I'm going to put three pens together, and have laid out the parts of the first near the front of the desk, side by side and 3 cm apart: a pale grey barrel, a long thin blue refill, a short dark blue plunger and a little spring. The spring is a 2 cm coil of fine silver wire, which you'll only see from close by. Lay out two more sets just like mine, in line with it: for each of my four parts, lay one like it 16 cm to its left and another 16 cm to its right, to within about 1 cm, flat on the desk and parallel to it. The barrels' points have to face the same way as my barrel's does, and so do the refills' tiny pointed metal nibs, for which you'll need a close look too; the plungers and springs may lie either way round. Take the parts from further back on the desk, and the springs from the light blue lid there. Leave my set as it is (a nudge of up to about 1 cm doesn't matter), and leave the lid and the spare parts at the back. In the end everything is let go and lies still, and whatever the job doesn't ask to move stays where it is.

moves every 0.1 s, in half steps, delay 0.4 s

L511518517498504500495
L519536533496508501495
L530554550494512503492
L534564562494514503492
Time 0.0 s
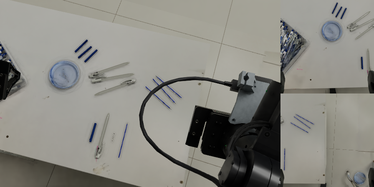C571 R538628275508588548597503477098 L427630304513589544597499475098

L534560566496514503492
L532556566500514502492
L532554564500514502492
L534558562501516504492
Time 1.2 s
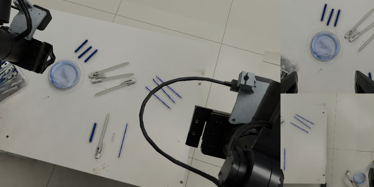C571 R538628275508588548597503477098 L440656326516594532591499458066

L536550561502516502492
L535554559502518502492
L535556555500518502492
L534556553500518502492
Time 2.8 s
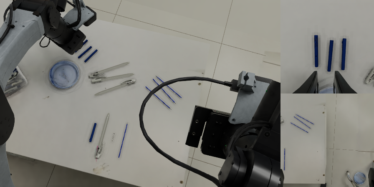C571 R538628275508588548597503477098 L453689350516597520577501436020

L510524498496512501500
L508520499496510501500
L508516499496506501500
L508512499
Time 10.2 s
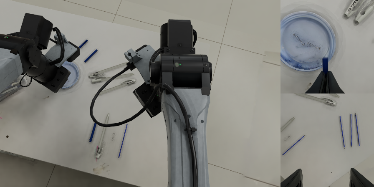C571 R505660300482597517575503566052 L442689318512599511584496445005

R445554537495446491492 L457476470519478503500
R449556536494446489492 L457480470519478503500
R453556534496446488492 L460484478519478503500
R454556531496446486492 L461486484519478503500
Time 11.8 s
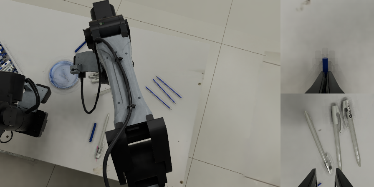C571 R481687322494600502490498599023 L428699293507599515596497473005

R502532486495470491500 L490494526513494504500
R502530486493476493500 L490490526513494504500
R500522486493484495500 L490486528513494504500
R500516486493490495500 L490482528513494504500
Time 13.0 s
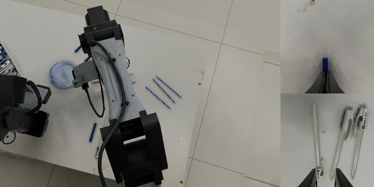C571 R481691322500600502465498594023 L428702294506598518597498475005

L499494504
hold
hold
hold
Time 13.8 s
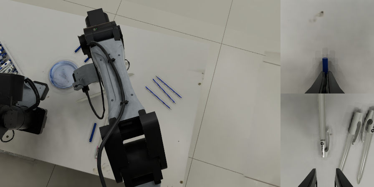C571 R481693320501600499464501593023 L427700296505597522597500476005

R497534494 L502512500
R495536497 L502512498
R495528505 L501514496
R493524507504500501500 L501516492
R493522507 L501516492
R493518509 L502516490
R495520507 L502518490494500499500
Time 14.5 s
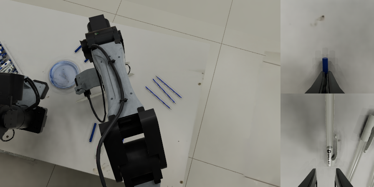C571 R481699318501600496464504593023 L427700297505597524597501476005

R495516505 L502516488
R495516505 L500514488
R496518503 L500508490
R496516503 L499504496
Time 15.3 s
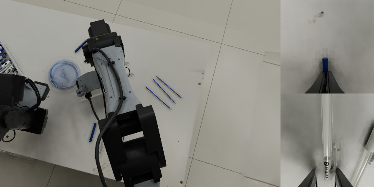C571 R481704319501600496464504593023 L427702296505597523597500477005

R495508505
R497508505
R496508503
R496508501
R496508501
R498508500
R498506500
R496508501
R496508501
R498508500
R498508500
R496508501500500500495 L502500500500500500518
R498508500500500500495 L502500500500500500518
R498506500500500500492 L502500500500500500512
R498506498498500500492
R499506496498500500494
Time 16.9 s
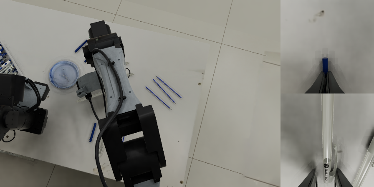C571 R481704319501600497464503593020 L427702296505597522597500477010

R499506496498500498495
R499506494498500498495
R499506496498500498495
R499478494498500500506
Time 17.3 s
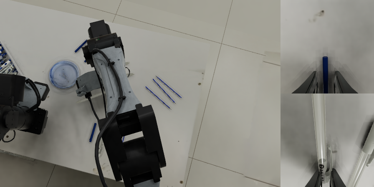C571 R481704320501600498464502593013 L427702296505597522597500477022

R499452496
R503430491498512500500
R504410489498524500500
R517408477500538500500 L500478500
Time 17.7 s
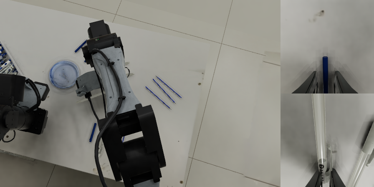C571 R481704320501600499464502593012 L427702296505597522597500477022

R525408466500550502500 L500454500
R534410454502556502500 L507436507500506500500
R539406452506560501500 L515420522504512501500
R541410453509562503500 L533430533504520501500
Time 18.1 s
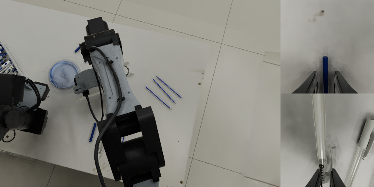C571 R480700319502600496471504596012 L427702296505597522597500477022

R546418457510564502500 L548448533500526500500
R546430459510564502500 L554464536496528501500
R543436461512564502500 L555476540494528501500
R541440463514564502500 L557478542496530501500
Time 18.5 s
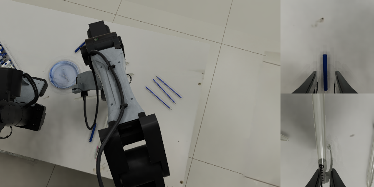C571 R483696311502600493493508599012 L428695298505597522597500475022

R539442466514564502500 L559478544498530500500
R541444465516564502500 L561478543500530500500
R542448467516564502500 L562482545500530500500
R541452465514564502500 L562484545500530498500
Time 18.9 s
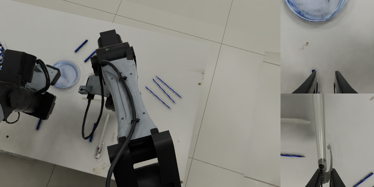C571 R490692302502600491522509597012 L436690305507598520593501463022

R542456467514564502500 L562486545498532498500
R541460465514564502500 L563486545498532498500
R541464465514562502500 L565486545498532498500
R539466466516562502500 L565488543498532498500
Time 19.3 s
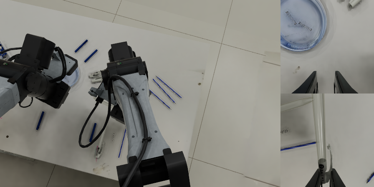C571 R496691292501600491553507585012 L446688313509598519586502449022

R538470468516562502500 L563490541498532498500
R534474473516562502500 L561494539498532500500
R533478477516564502500 L558496536498532500500
R530482481516564500500 L555496532498532500500
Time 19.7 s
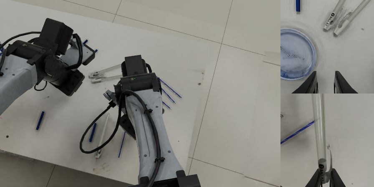C571 R502691284501600491575505565012 L456688321512598517578501438022

R526486486514564500500 L551496529496532499500
R523488492514562500500 L546496525496532499500
R522490497516562500500 L542498522496534499500
R518490501516562500500 L539502516496534501500
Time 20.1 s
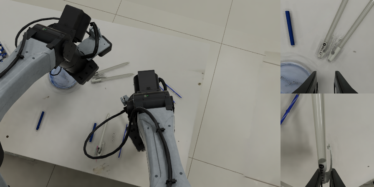C571 R506693277500600492590503544012 L463688328513598515570502429022

R515490506516564500500 L536502513496534501500
R510490515516564500500 L532506509496534501500
R509492517516564500500 L527510506496534499500
R507484519516548500500 L518506499496526499500
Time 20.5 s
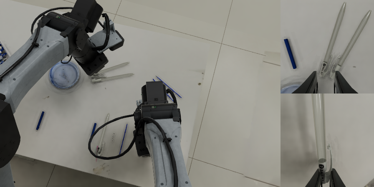C571 R510697271500600492599501513012 L470689334514598513558502419022

R507486519514532500500 L514508496496524499500
R507486519514518500500 L512506496498524498500
R507490517512512500500 L512508496497524496500
R506486515512508500500 L512504498497520496500
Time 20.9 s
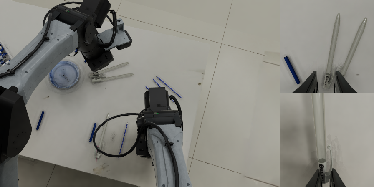C571 R510700270500600493599499486012 L474691336515598511547502412022

R507488517510506500500 L512506498497516496500
R507492517510504500500 L510508498497514496500
R506492515510504500500 L510508500497512496500
R506490513508504501500 L510506500497510496500
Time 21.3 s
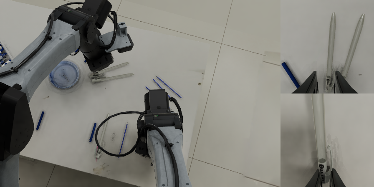C571 R510701271500600495598499480012 L474692336515598509540502409022

R506484513508504501500 L508502499497508496500
R506482513506504501500 L508500499497506496500
R508482511506504501500 L508498499497506496500
R508482511506502501500 L508498501499504496500
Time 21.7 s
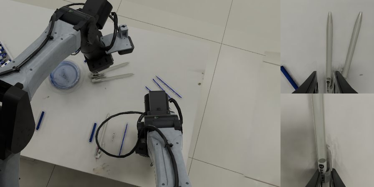C571 R510703271500600497598500479012 L474693336515599507536502407022

R506482511506502501500 L506498501
R504482512506500499500
R502484510
R500484510
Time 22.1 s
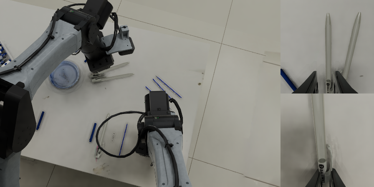C571 R510703272499600497598500478012 L475694336516598507534501406022

R501488508
R501494504
hold
hold
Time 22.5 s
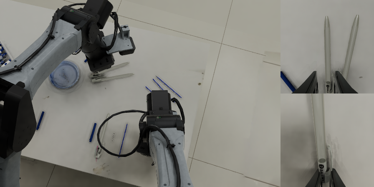C571 R511702272499600498597501477012 L475693336517598507533501406022

hold
R497480492 L502512500
R496458484 L506526497
R493456467500502500500 L505538495498500502500
R491466453 L505546491
R487490441 L505546491
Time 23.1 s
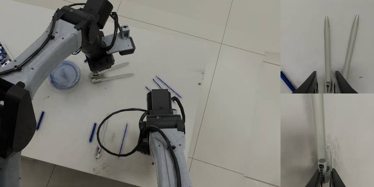C571 R511701273499600499597501477012 L475693336517598507533501406022

R486512433492504501500 L503540493
R490518449490504502500 L501530496
R492522463492504501500 L501524496
R492524473 L499524494
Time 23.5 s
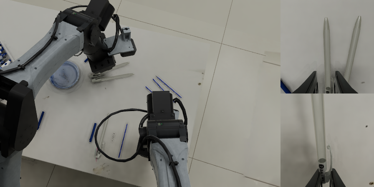C571 R510693269499600504597502477012 L476698335517598506533500405022

R492524475 L499522494
R493524483498504500500 L499522492
R495524491 L498522490
R495526493 L498520490
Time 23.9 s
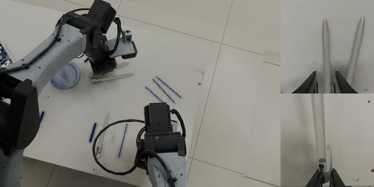C571 R509695263499600500597501476012 L477700336517598507532501405022

R495528495 L498518490
R495528497 L497516490
R497526496 L497516490
R497522494 L497514492
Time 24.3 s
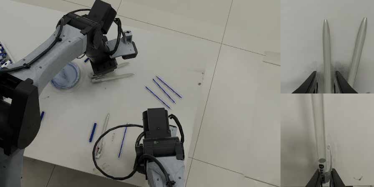C571 R509697261499600500597501475012 L477700336517598507532501405022

R497518494 L497508496
R497518492
R497516492
R497516490
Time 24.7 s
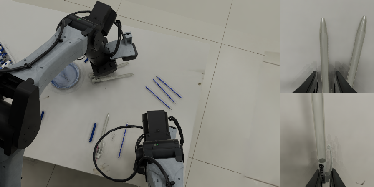C571 R509699261499600501597501475012 L477702335517598506533500405022

R497514492
R497510494
R498504498
R500502500
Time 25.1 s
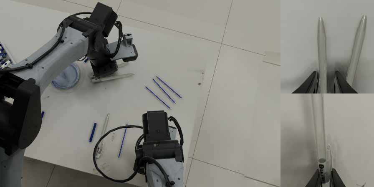C571 R509699261499600501597501475012 L477703335517598505533500406022

hold
hold
L500500500500500498495
L500500500500500498495
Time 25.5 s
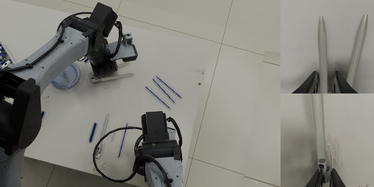C571 R508701260499600500597501475012 L477703335516599506533500406022

L500500500500500498492
L500498502500500498492
L502498502500500498493
L502498500500500498495
L504498499500500498495
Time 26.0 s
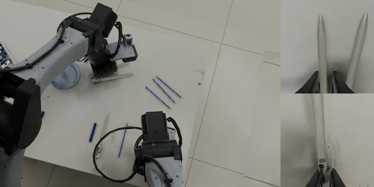C571 R508701260499600500597501475012 L476703335516599505533500406016

L502498500500500500495
L502498500500500498495
L502498500500500500506
R500506498 L502470500
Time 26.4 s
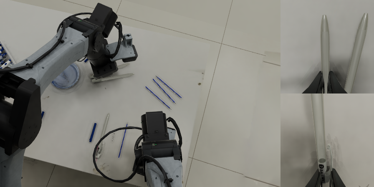C571 R508701260499600500597501475012 L476703335516599505533500406008

R500512498 L502442500
R500512500 L491418495500492498500
R501508504 L484404486502482498500
R499502508 L464410463502472498500
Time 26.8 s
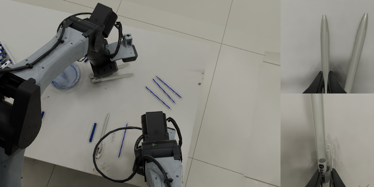C571 R508701260499600499597501475012 L476703335516599505533500406008

R499500506 L450412451504466497500
R499500504 L434428441504464499500
L429444446504462501500
L426460451504460501500
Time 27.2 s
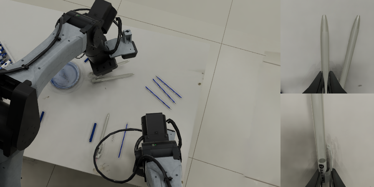C571 R508703259499600498597501475012 L476697334516599505536499407008

L426468453506460501500
L426472455508460501500
L429474456510460502500
L429478458512460502500
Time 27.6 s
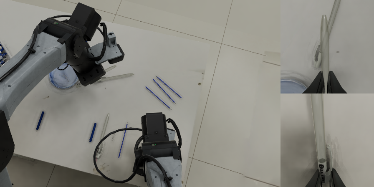C571 R508703260499600499597501475012 L467688323515599505551496414008

L429484458510460502500
L427492459510460502500
L429496458510460502500
L431504458511462504500
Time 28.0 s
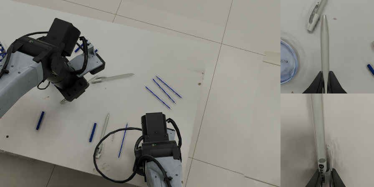C571 R508703260499600499597501475012 L455686311514599507567496426008

L433508460511462504500
L441514471511462504500
L446518476511462504500
L455522487511462504500
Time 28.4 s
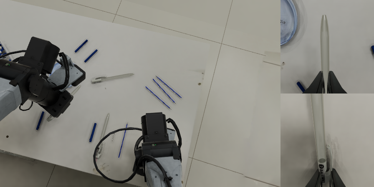C571 R508703260499600499597501475012 L446687302512599509579496438008

L463524494511462504500
L474512504511470504500
L479512511511470504500
L484510515511470504500
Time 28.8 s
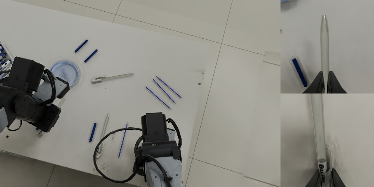C571 R508703260499600499597501475012 L438692294509599511588497453008

L484510513511474504500
L485510510509480505500
L488510512509488505500
L490512512507492505500
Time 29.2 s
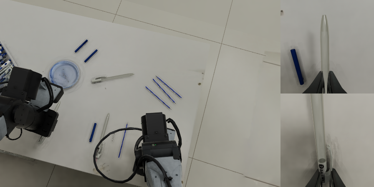C571 R508703260499600499597501475012 L436697292507599513595497468008

L489508510507494505500
L489512508505496505500
L489514508505496505500
L489514506503496506500
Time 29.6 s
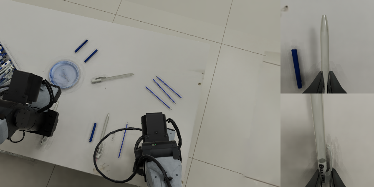C571 R508703260499600499597501475012 L435698293507599515596497474008

L489508506503496506500
L489502508505498505500
L489500508505498505500
L489500506505498505500
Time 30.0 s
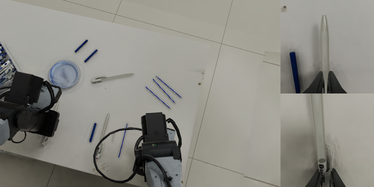C571 R508703260499600499597501475012 L435701293507599515597497475008

L488500504503498506500
L488500504503498506500
L490498503
L494498503
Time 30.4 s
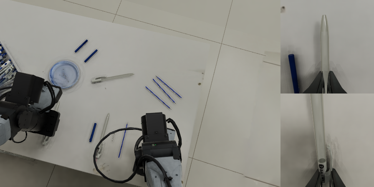C571 R508703260499600499597501475012 L435701293507599516597497475008

L496498501
hold
hold
hold
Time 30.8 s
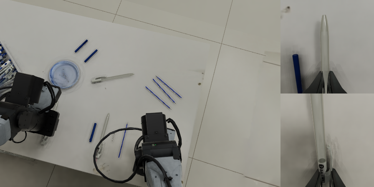C571 R508703260499600499597501475012 L434702294504599517597500475008

hold
R500500500502500500514 L502496502500500500514
R500500500502500500509 L502498502500500500510
R500500502502500500505 L502498500500500500506
R501498504
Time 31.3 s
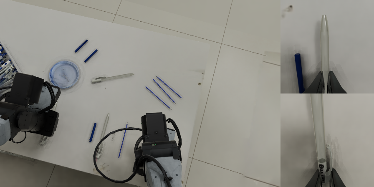C571 R508703260499600499597501475012 L434702294504599517597500476008

R499496506
R499496504
R501498504
R501470504 L500476500
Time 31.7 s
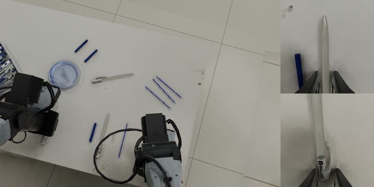C571 R508703260499600499597501475022 L434702294504598517597500476018

R500444502 L500456500
R505428521500490500500 L502438512500498500500
R508426541500480500500 L505430521498496500500
R515448556498470498500 L507446535494492501500
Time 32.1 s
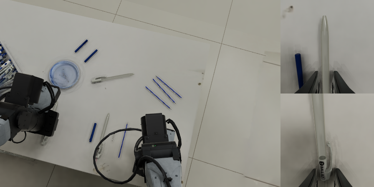C571 R508703260499600500597501475022 L434701293504599517597500476018

R520468562493466497500 L506462542488490502500
R524486565491462497500 L507482547484490502500
R525490573493460497500 L508492551484490502500
R524492579496458499495 L510496553486490502500
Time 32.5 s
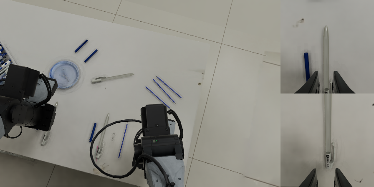C571 R508692266499600505598502480022 L434692297504598519597500477018

R523494582498458498495 L509498559488490502500
R523498582498458500500 L509502561488488502500
R524502581498458500500 L509506561486488502500
R524504581498458500500 L509510557486488502500
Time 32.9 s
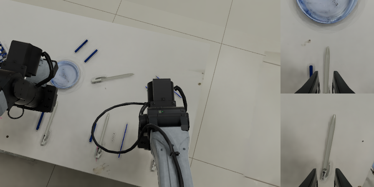C571 R511688280499600504600501498020 L437687308503599515598500482018

R524508581498458500500 L506512554486488502500
R520510580496458501500 L505516546486488502500
R520514578496458501500 L504518540486488502500
R518516568496458503500 L501520534486488502500
